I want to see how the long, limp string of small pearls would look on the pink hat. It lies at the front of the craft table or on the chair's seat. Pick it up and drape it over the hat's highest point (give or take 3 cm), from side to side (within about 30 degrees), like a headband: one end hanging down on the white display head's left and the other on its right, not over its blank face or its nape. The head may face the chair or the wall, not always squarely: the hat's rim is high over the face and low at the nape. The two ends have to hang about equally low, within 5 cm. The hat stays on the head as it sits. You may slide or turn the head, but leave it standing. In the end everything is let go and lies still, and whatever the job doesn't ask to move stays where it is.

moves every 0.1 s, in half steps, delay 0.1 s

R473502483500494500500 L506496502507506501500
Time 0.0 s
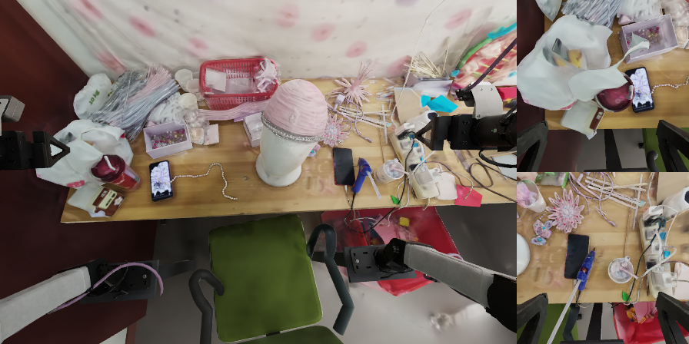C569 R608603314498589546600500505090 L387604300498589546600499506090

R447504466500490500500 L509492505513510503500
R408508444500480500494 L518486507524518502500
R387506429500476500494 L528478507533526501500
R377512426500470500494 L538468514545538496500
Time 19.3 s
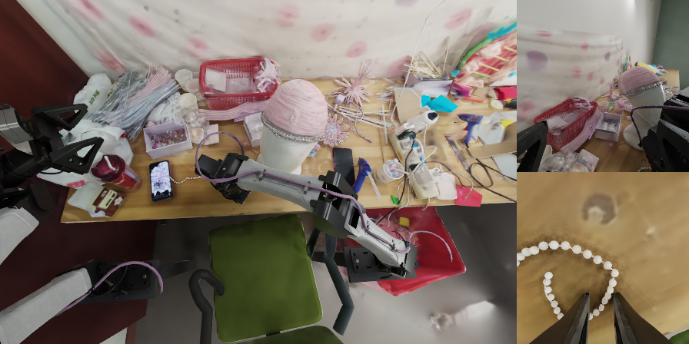C569 R485678296496600505585506447018 L420590309581487557557497418090

R502510504501500498494
R503510503500500497494
R502510501500502497495
R500510503500502500495
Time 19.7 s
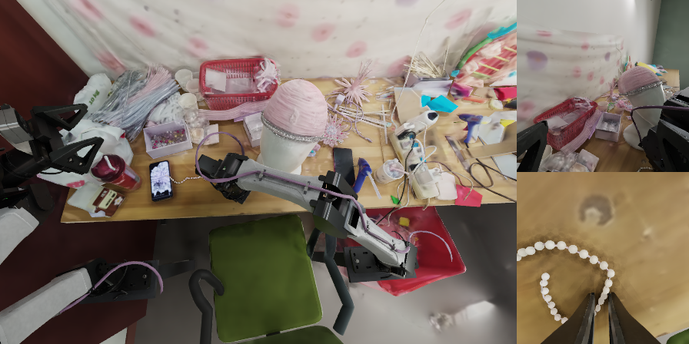C569 R485678296497600505585505447009 L420590309581487557557497418090

R499510504500500500495
R497510503500500500495
R497510503
R497508503
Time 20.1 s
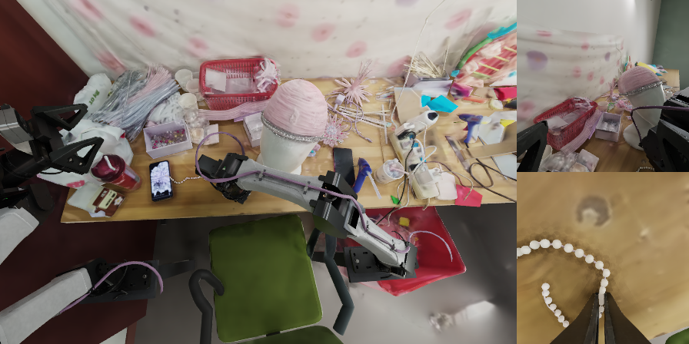C569 R486678296498600504585504447004 L420590309581487557557497418090

R497508503
R497508503502500501507
R497508503
R497508503
R497508503
R497508503
R499508502
R497508503
R497508503
R499508502
R499508502
R497508503
R499510502
R497508503
R493496499
R487482494502498501500
R478466489509490505500
R476448482513484506500
R472422477522476508500
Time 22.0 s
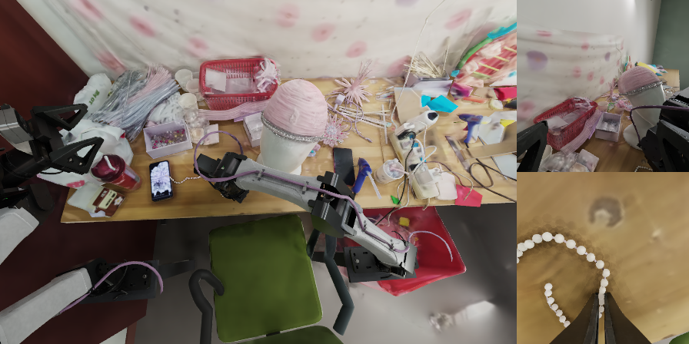C569 R484678297497600507585506447004 L420590309581487557557497418090

R466394472526468509500
R465362473533462514500
R472364484527470515500
R474336494530470520500
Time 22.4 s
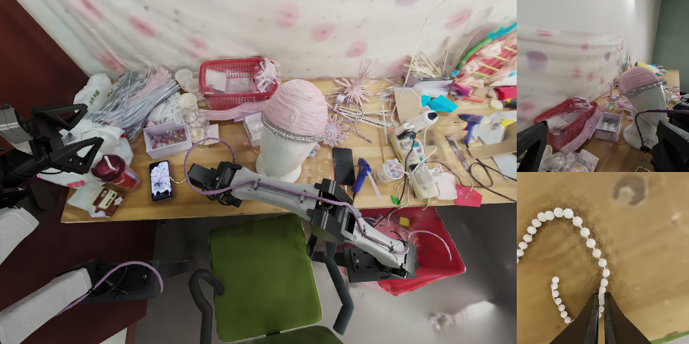C569 R481675295496599516591510460004 L420590309581487557557497418090

R477326502533470520500
R486354498527476515500
R487348494530472514500
R490336499534470515500
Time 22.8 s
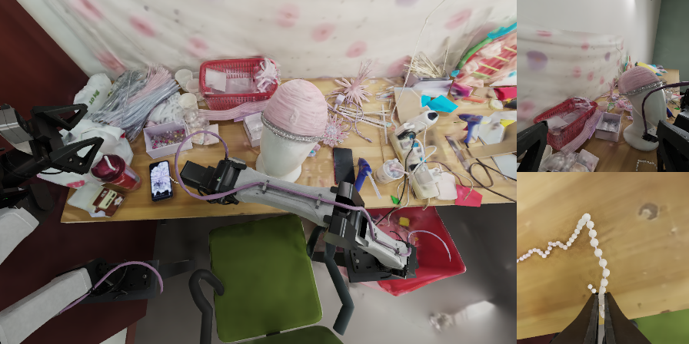C569 R478662296489596527594519472004 L420590309581487557557497418090

R491350498528474516500
R492330504532474518500
R498322509537470518500
R502352504530476514500
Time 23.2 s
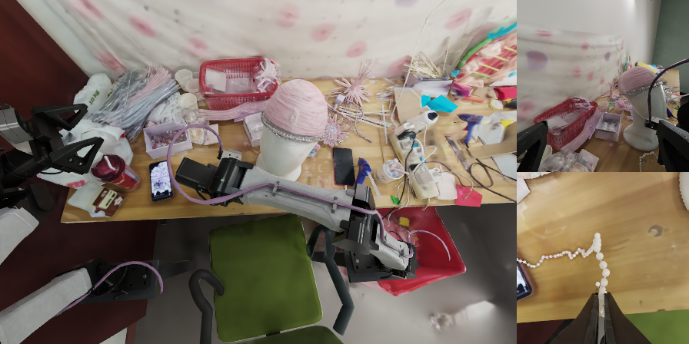C569 R477650299483591537596524485004 L420590309581487557557497418090

R502336507533474517500
R507328511537472518500
R508352506530476514500
R511338512534474515500
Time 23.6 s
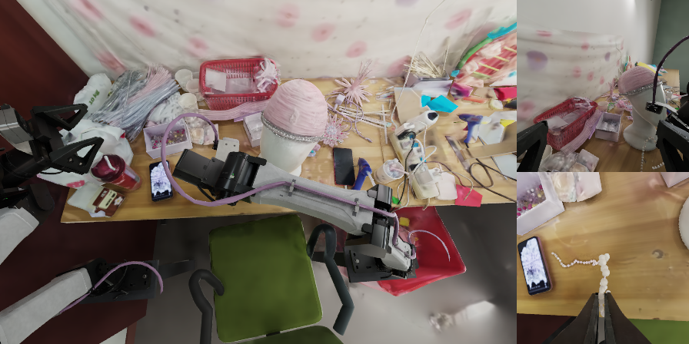C569 R476637302476585546596528499004 L420590309581487557557497418090

R515330520537474518500
R514350514533478517500
R519334521536476519500
R523326532540476520500
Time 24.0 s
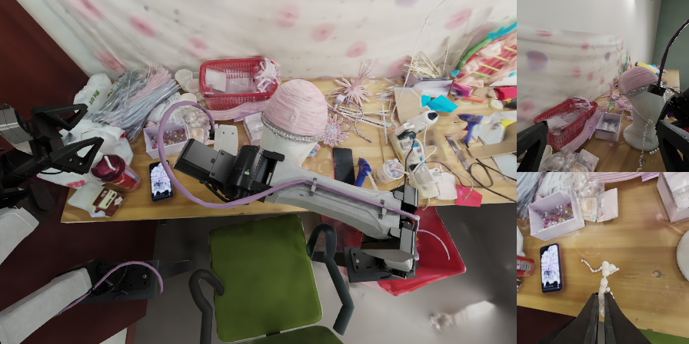C569 R477625305468578553595529513004 L420590309581487557557497418090

R520352522533480517500
R524340528537478518500
R527330530541476519500
R525352520534480518500
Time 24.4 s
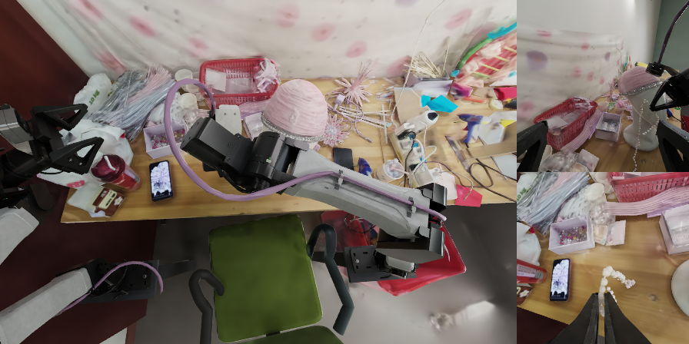C569 R478612312461570560592529526004 L420590309581487557557497418090

R529334527539478519500
R531326531543476520500
R526350519534480518500
R530340523539476519500
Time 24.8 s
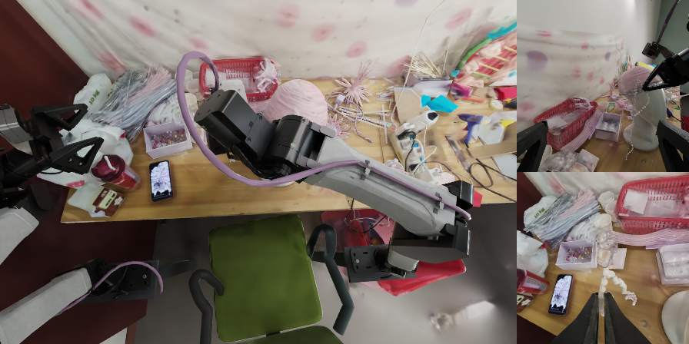C569 R481600320456560567589526536004 L420590309581487557557497418090

R532330527541472519500
R527348512534476518500
R535336521540476520500
R523356498530478520500
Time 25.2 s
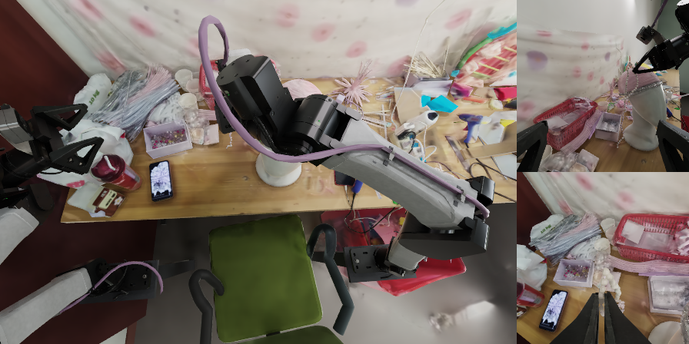C569 R485591329451551571587520545004 L420590309581487557557497418090

R529340509537474521500
R527356496530478520500
R537332515540476520500
R531340497535480524500
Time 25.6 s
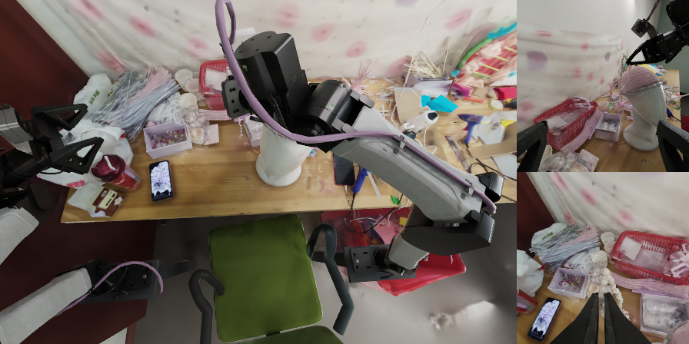C569 R487585335447545572584515552004 L420590309581487557557497418090

R523350482529482524500
R531348494535480521500
R527358486530480520500
R539340509540478520500
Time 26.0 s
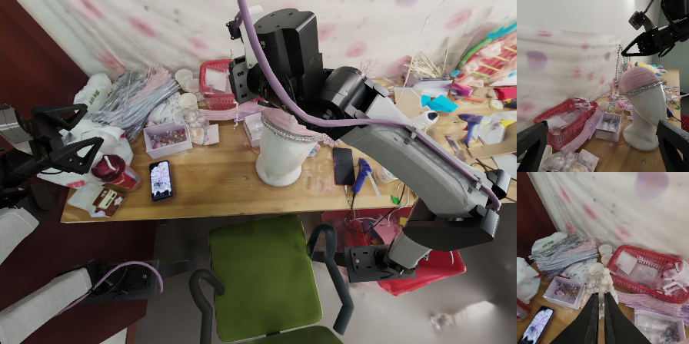C569 R489579341443538573581511557004 L420590309581487557557497418090

R534356500535482521500
R533360498536482519500
R525372492533482517500
R523374488533480517500
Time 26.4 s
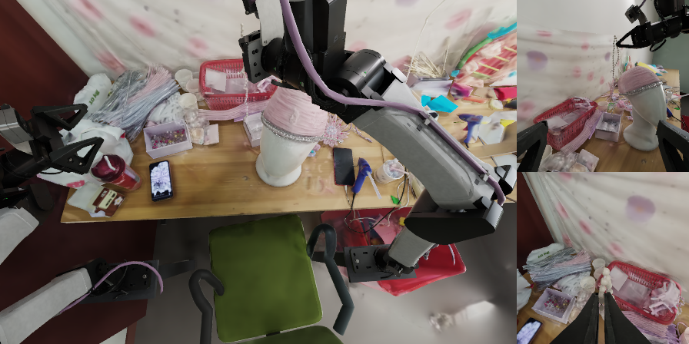C569 R494572348441531575580506560004 L420590309581487557557497418090

R520378485531482516500
R517392483527484515500
R514398477524484515500
R509408476523484514500
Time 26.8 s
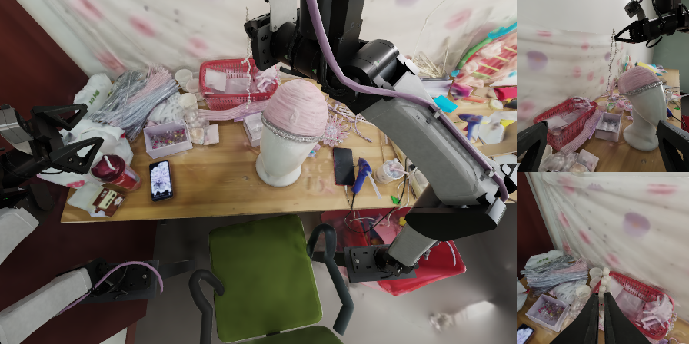C569 R497567352439525575578503563004 L420590309581487557557497418090

R509414479523486514500
R513416482523488514500
R510418482521488512500
R509422479519488511500
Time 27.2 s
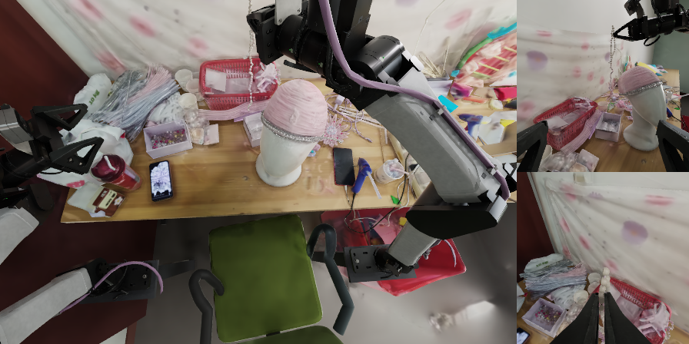C569 R498565354437521575576500564004 L420590309581487557557497418090

R506428477517488511500
R503426471517488511500
R503424469515488513500
R503424466515488513500
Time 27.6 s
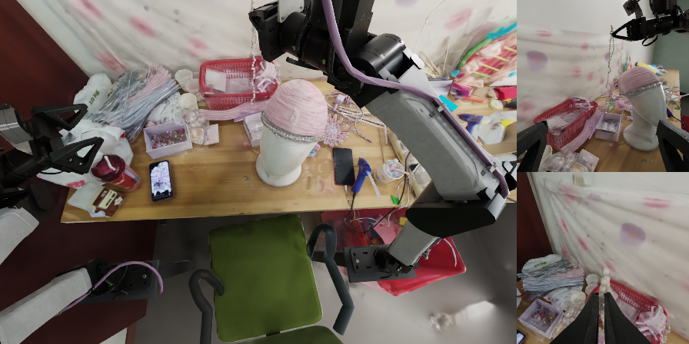C569 R499565355437521574576499565004 L420590309581487557557497418090

R504424467515490513500
R504424467515490513500
R506428468514492512500
R509436471511494512500
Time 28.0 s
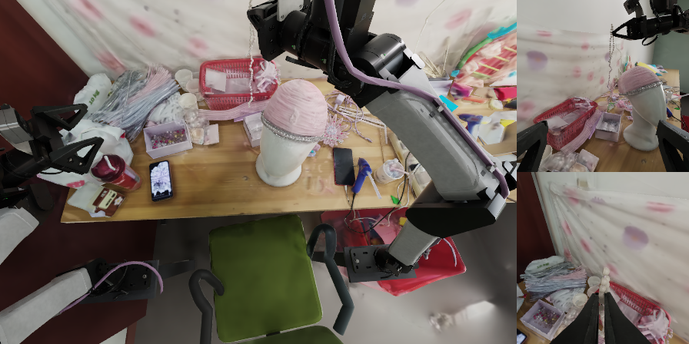C569 R498563355434519573574499567004 L420590309581487557557497418090

R510444475509496510500
R511458481508498506500
R506480489
R499506502
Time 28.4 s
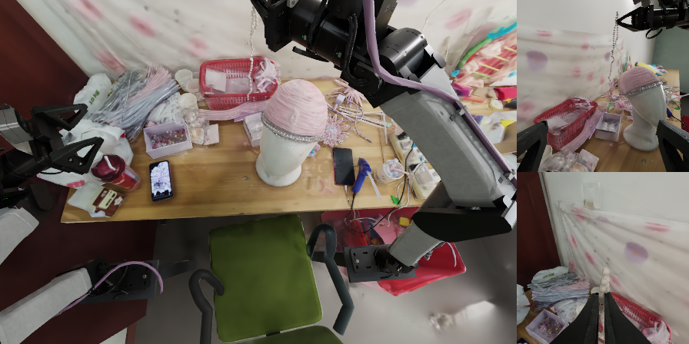C569 R500553351432510573573499568004 L420590309581487557557497418090

R495522506495500496500
R494524508495500496500
R494522508495500496500
R494522508495502496500
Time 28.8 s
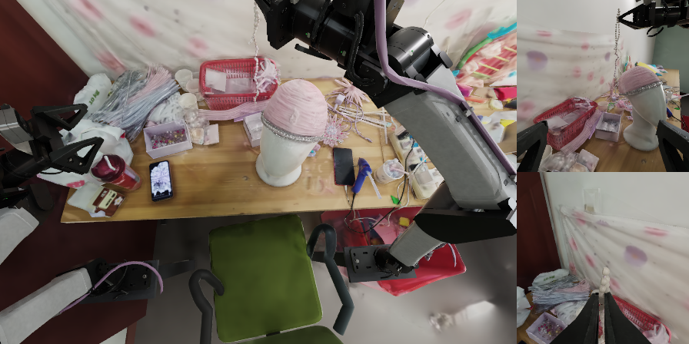C569 R500552351432509573573499568004 L420590309581487557557497418090

R494522508495502496500
R495522506495502496500
R495522506
R495518506
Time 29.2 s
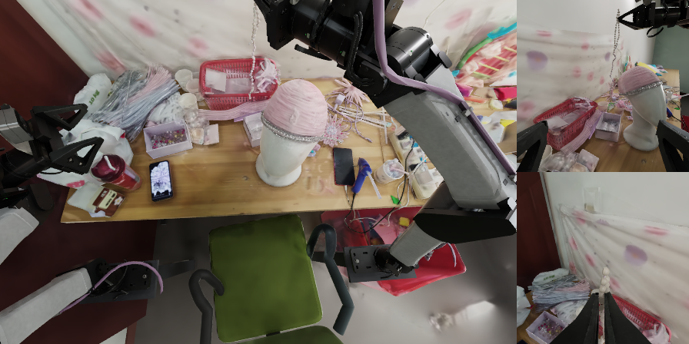C569 R500553351432510573573499569004 L420590309581487557557497418090

R495514503
R497510503
hold
R501496498
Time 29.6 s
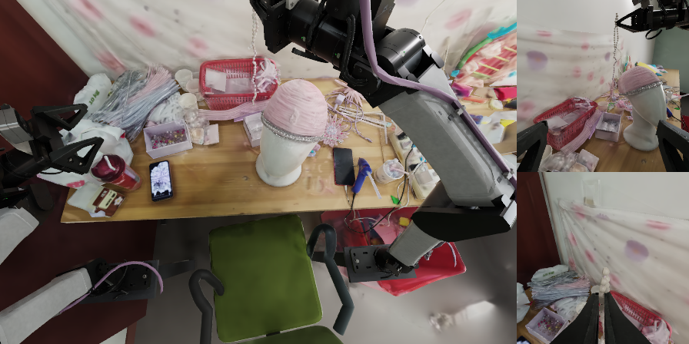C569 R499556352432513572573499569004 L420590309581487557557497418090

R501496498
R501496498
R501496498
R501496498
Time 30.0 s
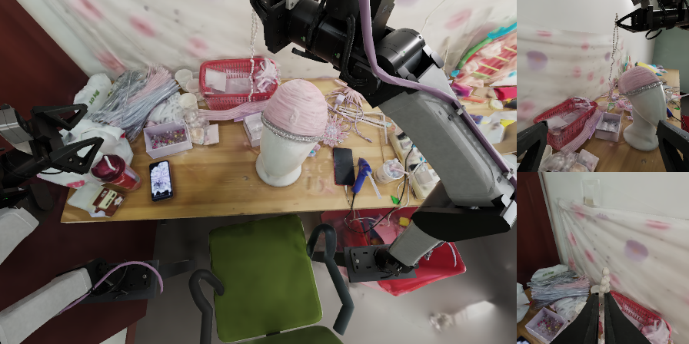C569 R499556352432513573573499568004 L420590309581487557557497418090

R500496497
R500496497
R501496498
R501496498
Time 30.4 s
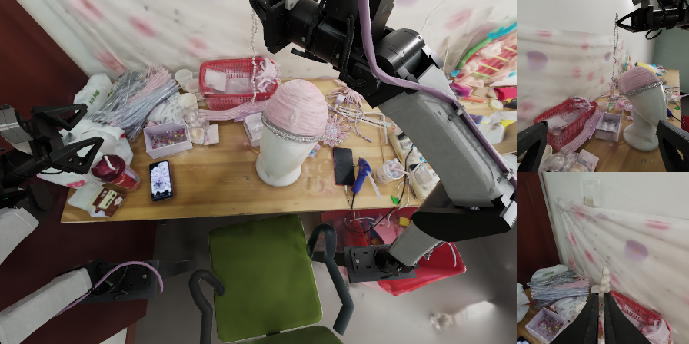C569 R499556352432513573573499568004 L420590309581487557557497418090

R503496500
R503496500
R503494500
R503494500
